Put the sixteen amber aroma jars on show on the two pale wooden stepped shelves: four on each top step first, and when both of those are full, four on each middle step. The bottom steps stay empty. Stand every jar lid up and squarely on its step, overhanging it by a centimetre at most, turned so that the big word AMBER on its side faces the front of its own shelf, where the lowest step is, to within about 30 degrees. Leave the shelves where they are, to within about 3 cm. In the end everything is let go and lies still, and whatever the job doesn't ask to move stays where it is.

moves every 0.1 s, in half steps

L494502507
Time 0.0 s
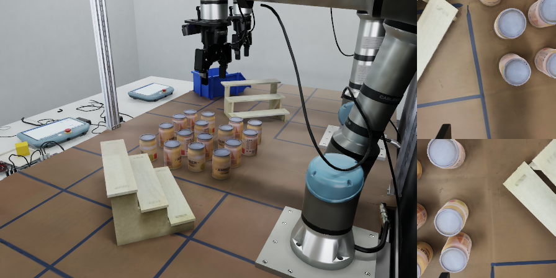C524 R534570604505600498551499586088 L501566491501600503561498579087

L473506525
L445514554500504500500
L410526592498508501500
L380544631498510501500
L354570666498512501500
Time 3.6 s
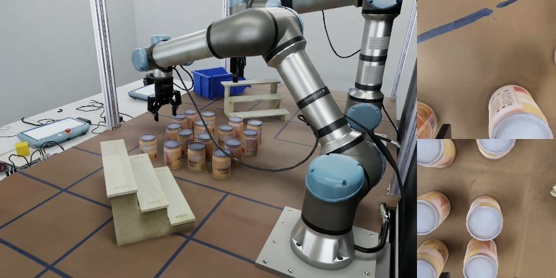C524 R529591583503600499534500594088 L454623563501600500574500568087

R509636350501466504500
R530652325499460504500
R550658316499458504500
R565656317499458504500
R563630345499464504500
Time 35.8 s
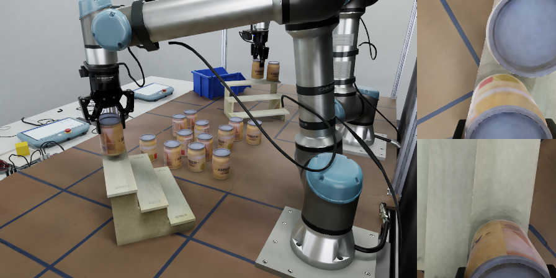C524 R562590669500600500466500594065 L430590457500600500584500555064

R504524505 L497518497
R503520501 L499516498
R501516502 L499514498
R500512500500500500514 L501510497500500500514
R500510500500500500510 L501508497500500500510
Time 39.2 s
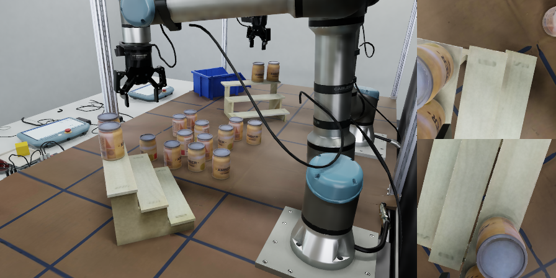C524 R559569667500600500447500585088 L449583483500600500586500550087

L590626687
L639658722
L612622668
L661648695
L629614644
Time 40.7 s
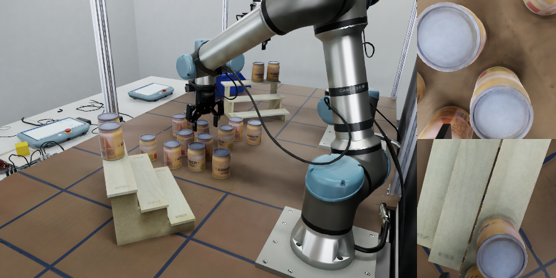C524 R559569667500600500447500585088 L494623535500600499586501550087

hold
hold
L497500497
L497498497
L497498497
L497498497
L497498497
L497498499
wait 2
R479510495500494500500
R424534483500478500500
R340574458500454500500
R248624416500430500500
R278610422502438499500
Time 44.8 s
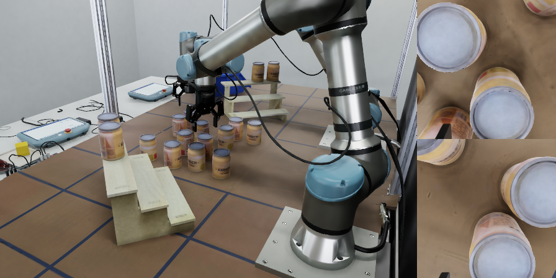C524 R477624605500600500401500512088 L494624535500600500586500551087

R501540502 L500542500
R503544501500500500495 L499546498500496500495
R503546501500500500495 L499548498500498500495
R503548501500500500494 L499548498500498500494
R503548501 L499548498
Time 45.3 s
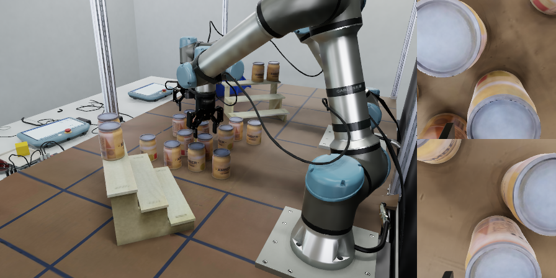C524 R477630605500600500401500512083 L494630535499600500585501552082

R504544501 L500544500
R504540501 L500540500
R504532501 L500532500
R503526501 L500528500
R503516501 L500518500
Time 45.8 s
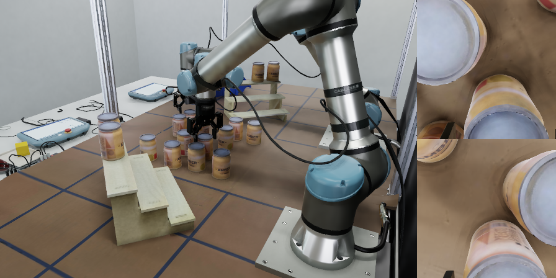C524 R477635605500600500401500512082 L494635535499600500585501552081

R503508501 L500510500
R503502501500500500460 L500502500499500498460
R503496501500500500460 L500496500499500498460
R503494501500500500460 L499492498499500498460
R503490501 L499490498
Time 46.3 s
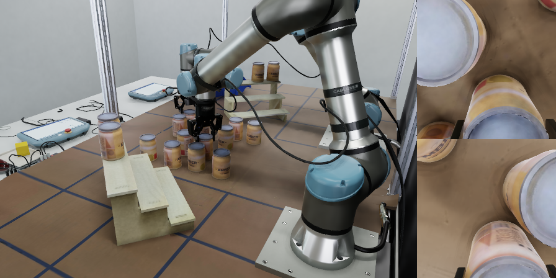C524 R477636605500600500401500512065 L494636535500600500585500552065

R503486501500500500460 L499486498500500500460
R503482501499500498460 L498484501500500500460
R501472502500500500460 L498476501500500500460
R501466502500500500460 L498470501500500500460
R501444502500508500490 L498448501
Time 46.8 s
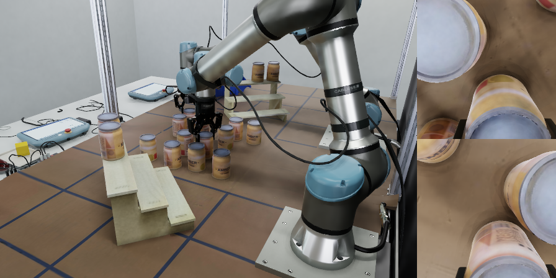C524 R477634605500600500401500512064 L494633535500600499585500552063

R501426502500516500490 L498430501
R510398509500532500490 L498402501500502500490
R516378515500546500490 L500382500500504500490
R545372541501556502490 L499376498
R570374564501564502490 L499378496500506500490
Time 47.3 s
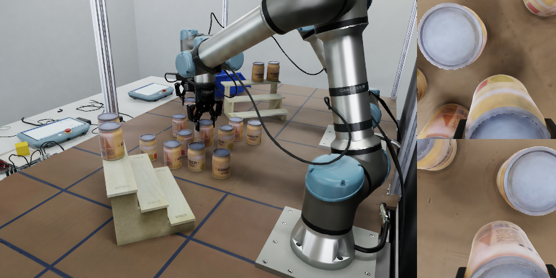C524 R479620607500600500404501529064 L494619535500600499586500551063

R592380583501566502490 L489384476501506502490
R607388595500568500490 L480388458501506502490
R587418575500552500490 L481416460
R590420578500552500490 L469418433500504500490
R595418580500554500490 L459418411500506500490
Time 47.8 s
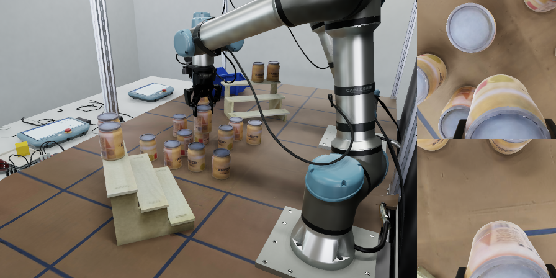C524 R492605619500600500418500557064 L492604530500600500587500549063

R605410589500560500490 L448412387
R614404597500564500490 L440404371500506500490
R590424576500550500490 L453426396
R592422577500552500490 L452424392
R595420580500554500490 L451422388500504500490
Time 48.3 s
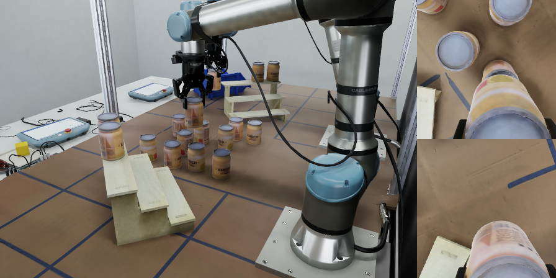C524 R506592632500600500437500578064 L484592513500600500588500547063

R601416584500560500490 L448418381500506500490
R605412589500564500490 L446412375
R595420580500562500490 L450420386
R586428571500558500490 L455428399500506500490
R565442555500548500490 L465444423
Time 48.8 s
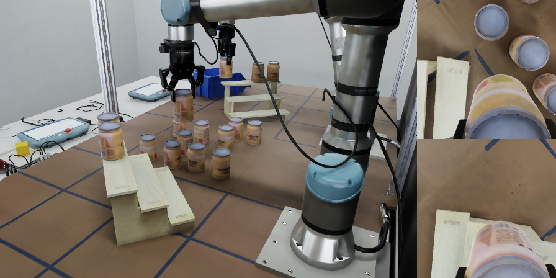C524 R520581644501600500464500593064 L476580497500600500590500544063

R549456540500536500490 L475458443
R531470527500524500490 L484472463
R520480514501514502490 L490484478
R512488509501508502490 L495490487
R508492504 L497494492
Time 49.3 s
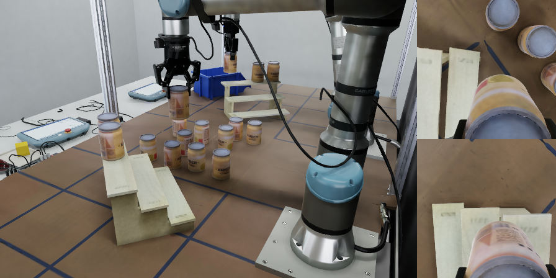C524 R525577648500600500476500597064 L474577491500600500590500543063

R505494502 L499496496
R503496501 L499496498
hold
hold
hold
hold
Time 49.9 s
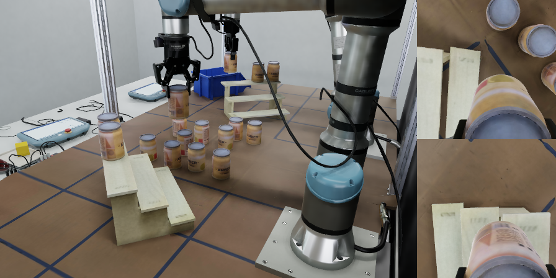C524 R525576648500600500477500597064 L474576491500600500590500543063

hold
hold
hold
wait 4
L488504485
L459512447
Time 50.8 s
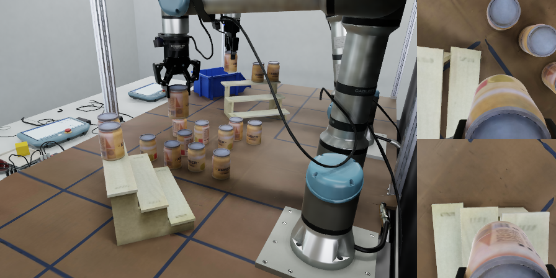C524 R525576648500600500477500597064 L473576490500600500590500543063

L420524391
L385534327
L366544268
L392536303
L400540279
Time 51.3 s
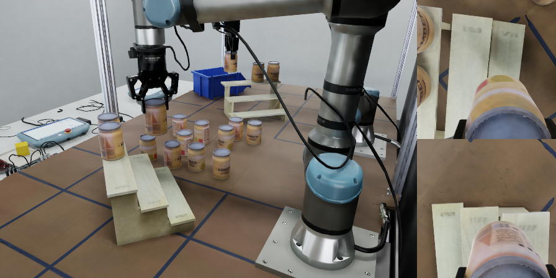C524 R525576648500600500477500597064 L458581466500600500590500543063

L416540271
L429538272
L448532306
L469522362
L484514416
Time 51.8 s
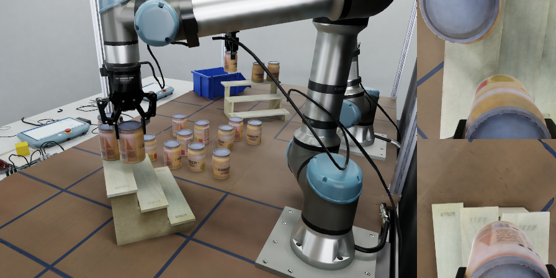C524 R525576648500600500477500597064 L448586437500600500590500543063

L492506456
L497504480
L499500492
hold
L499500504
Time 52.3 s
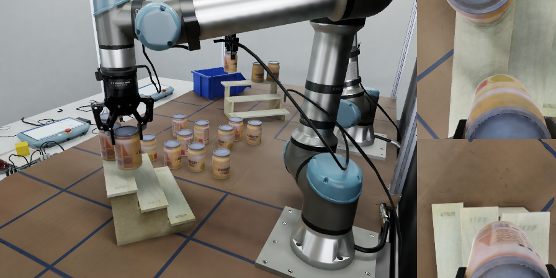C524 R525576648500600500477500597064 L447587432500600500590500543063

L500500506
L501500508
L501500508
L501498508
L501498508
L501498508
L500498506
L499498504
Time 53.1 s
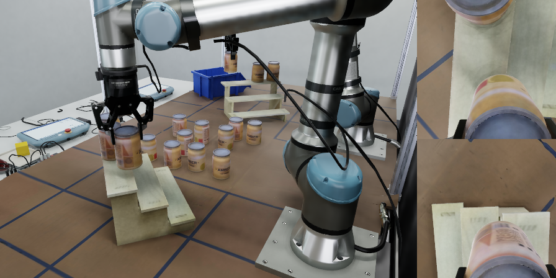C524 R525576648500600500477500597064 L447586432500600500590500543063

hold
hold
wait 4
R507506506500506500490 L496502501
R513510512500512500490 L493504505
R521516518500522500490 L489504506
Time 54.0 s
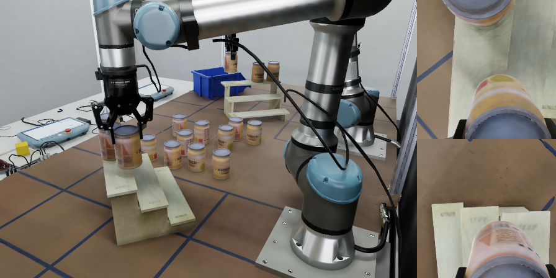C524 R526577649500600500479500598064 L447587433500600500590500543063

R525518523500532500490 L488504507
R528518524500540500490 L486504507
R529518526500544500490 L484504508
R529518526500546500490 L484504508
R529518528500546500490 L484504508
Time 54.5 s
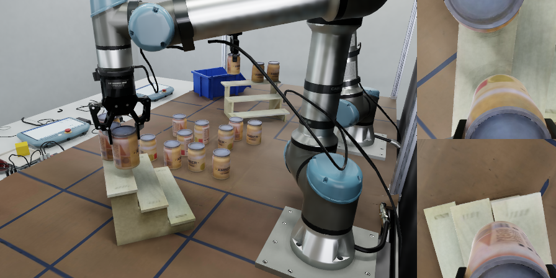C524 R530580652500600500498500600064 L445587434500600500590500543063

R529518528500548500490 L483504506
R529518528500548500490 L483504506
R529520528500548500490 L483504506
R529520526500548500490 L482504509
R529520526500548500490 L482504509
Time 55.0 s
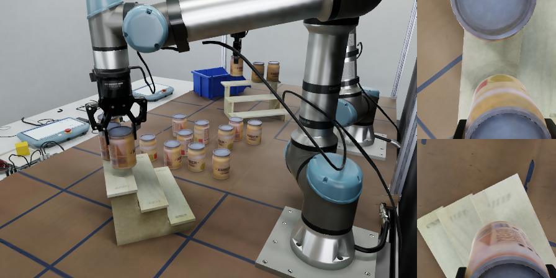C524 R534583656501600499522500597064 L443588435500600500590500543063

R529520526501548502490 L482504509
R529518526501548502490 L484504508
R529518526501548502490 L484504508
R529518526500544500490 L484504508
R529518526500540500490 L484504508
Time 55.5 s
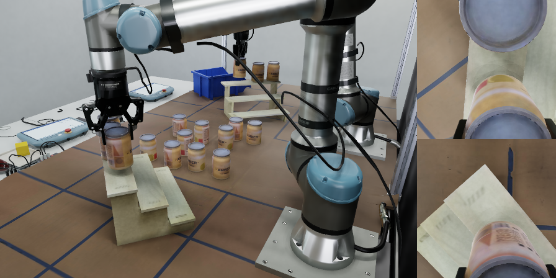C524 R538586660500600499545500589064 L440589436500600500590500543063

R527520526500532500490 L484504508
R527520528500526500490 L484504508
R527522526500516500490 L483506506
R526524525500510500490 L485508506
R520524518 L487512505
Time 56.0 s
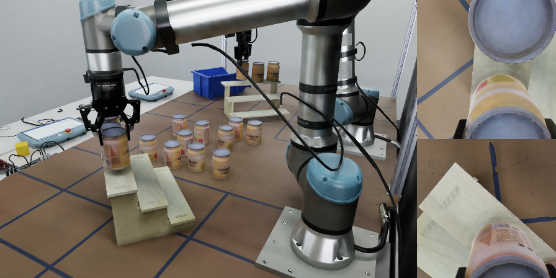C524 R542589663500600499556500583064 L438590437500600500590500543063

R516524513 L491516503
R510522509 L492518503
R507520506 L496518501
R503516503 L499516503
R503514501 L500512500
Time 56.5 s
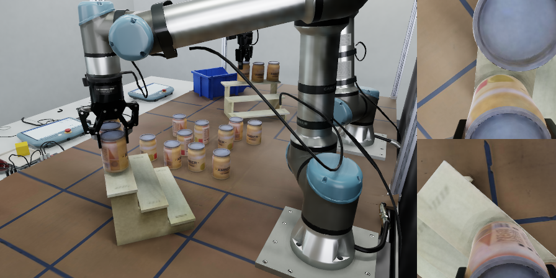C524 R543592665500600499556500583064 L437592437500600500590500543063

R501510502500500500514 L500508500500500500514
R501508502500500500510 L500506500500500500510
R501504502500500500510 L500504500500500500510
R501504502500500500510 L500502500500500500510
R501492502500500500507 L500490500500500500508
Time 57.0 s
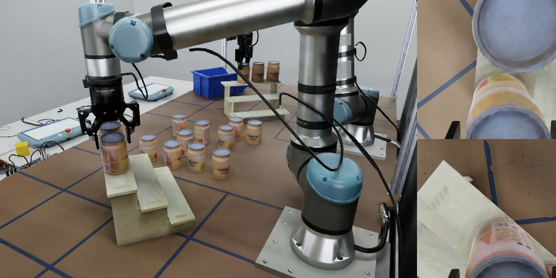C524 R543592665500600499556500583074 L437593437500600500590500543074

R503482501 L500480500
R503458501 L500456500
R501434502 L500432500
R501408502 L510406516
R501388502 L521388533
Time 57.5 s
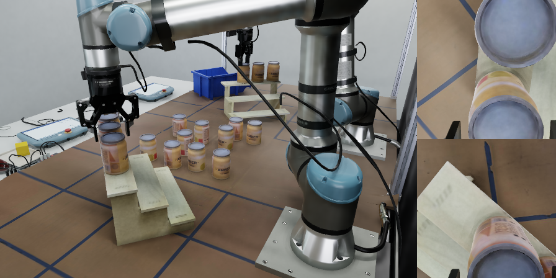C524 R543586665500600499556500583074 L437586438501600500590500543073

R501388502 L538386558500502500505
R502392499 L553390581500502500505
R502408499503498501509 L556406584500502500509
R500420500503496501509 L556420582501502502509
R500440500503494501513 L546438566501502502509
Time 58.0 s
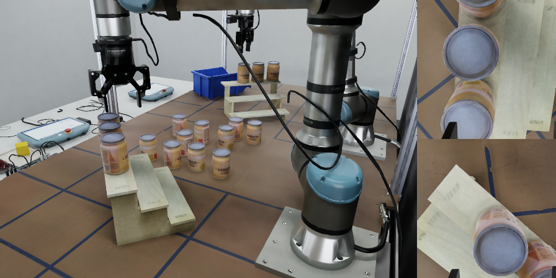C524 R543571665500600500556500583079 L444571448501600500591500542080

R500456500500494500513 L536454551501502502508
R499470498500496500505 L524470532500502500505
R499482498 L516480520500502500505
R499490498 L508488510
R500496500 L504492505
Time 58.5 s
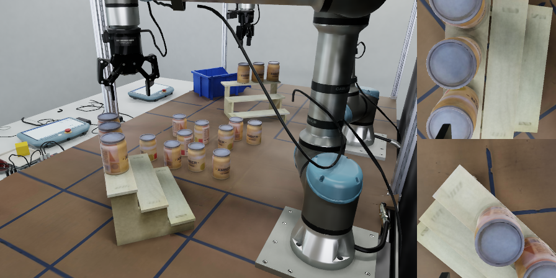C524 R543567665500600500554500584088 L447567453500600500591500541087

L503494503
L503494501
L503496501
L502496499
L502496499
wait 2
L502512518
L509556571
L530616645
L564686721
L561664695
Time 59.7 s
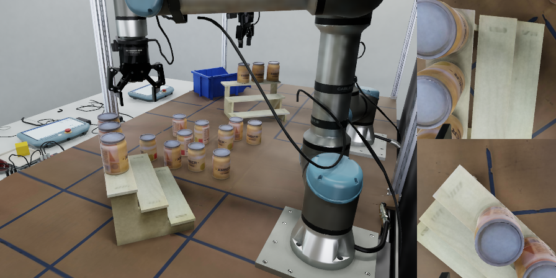C524 R543567665500600500554500584088 L450578468500600500591500541087

L554626646
L590652671
L639688700
L626662671
L602624629
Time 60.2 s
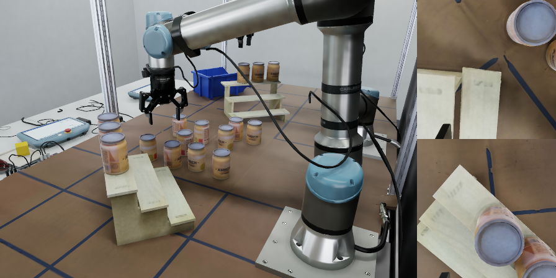C524 R543567665500600500554500584087 L464602495500600500591500541087

L630634627
L645638624
L643628612
L612598580
L574562550
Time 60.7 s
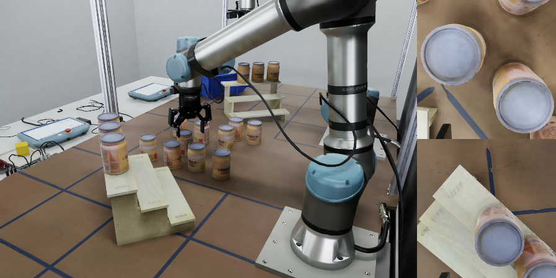C524 R543567665500600500554500584087 L483620512500600500591500541087

L541536525
L521518511
L511510507
L505506502
L503504501
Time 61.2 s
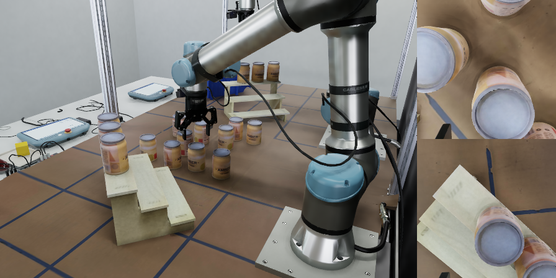C524 R543567665500600500554500584087 L487623514500600500591500541087

L501504502
L501504502
L501504502
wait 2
R478510493500496500500
R422538473500486500500
R339580433500470500500
R250630376500454500500
R282616386500460500500
R334590407500470500500
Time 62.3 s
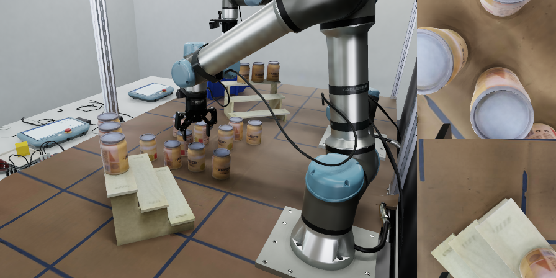C524 R520579655500600499541500591087 L487623514500600500591500541087

R302620360500462500500
R350594387500472500500
R290644311500458500500
R336616343500466500500
R304656272501456502500
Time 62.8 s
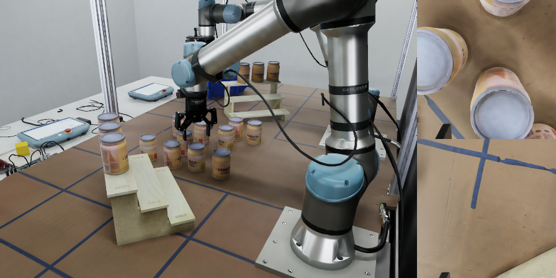C524 R493596634501600499524501597087 L487623514500600500591500541087

R352622318501466502500
R343648268501460502500
R385612320500470500500
R390622299502468499500
R413604327502474499500
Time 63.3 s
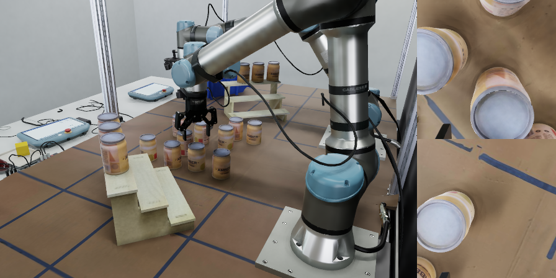C524 R472615604500600499506500600087 L487623514500600500591500541087

R437578370502480499500
R460550414500488500500
R478528453500494500500
R489514476
R494506489
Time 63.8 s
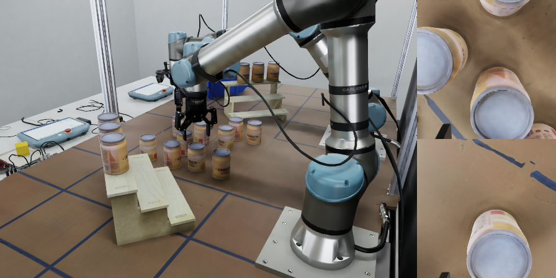C524 R466623591501600500500500600087 L487623514500600500591500541087

R497502492
R499500496
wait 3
R499510498 L500510500
R499518498500504500500 L500518500
R499526498500506500500 L500526500
R502534499500508500500 L500534500
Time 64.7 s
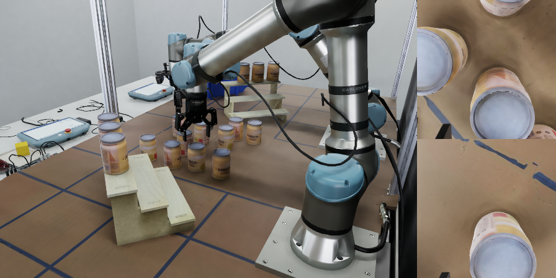C524 R466624590500600500501500600087 L487624514500600500591500541087

R502538499500508500500 L500538500
R502540499500508500500 L500538500
R502540499500506500495 L500540500500500500495
R500540500500504500495 L500540500500500500495
R500540500500502500494 L500540500500500500494
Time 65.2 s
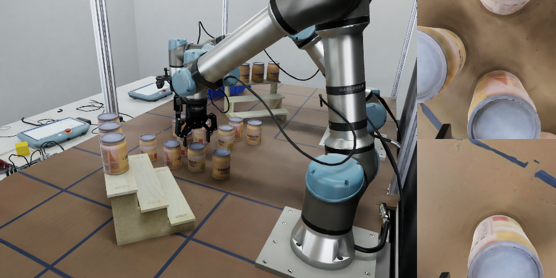C524 R466630590500600500504500600085 L487629514500600500591500541085

R500540500 L500540500
R502538499 L500538500
R502536499 L500536500
R502532499 L500530500
R502526499 L500526500
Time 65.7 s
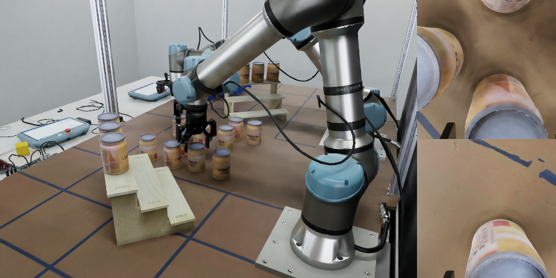C524 R466635590500600500504500600082 L487634514500600500591500541081

R502518499 L500518500
R502510499 L500510500
R502502499499500498460 L499502498500500500460
R502496499499500498460 L501496497500500500460
R502494499499500498460 L502494499500500500460
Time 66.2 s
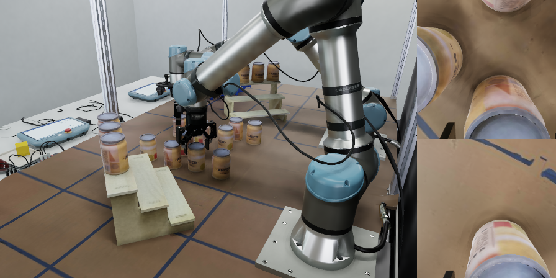C524 R466636590500600500504500600073 L487636514500600500591500541074

R500490500 L500490500
R500488500500500500460 L500488500500500500460
R500486500500500500460 L500486500500500500460
R501480502500500500460 L497480499500500500460
R501472504 L497476497500500500460
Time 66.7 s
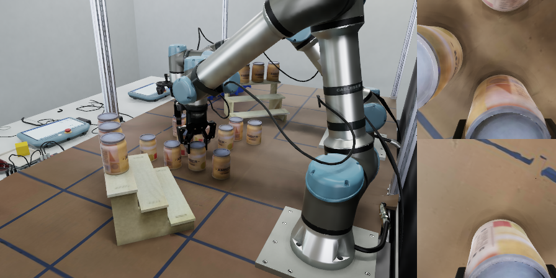C524 R466635590501600500504500600065 L487634514500600500591500541064

R509458512501506502490 L493464486500492500490
R514448520501512502490 L489452476500482500490
R529438538501526502490 L481442454500466500490
R543434554500536500490 L474436435500452500490
R557430569500544500490 L467430416500442500490
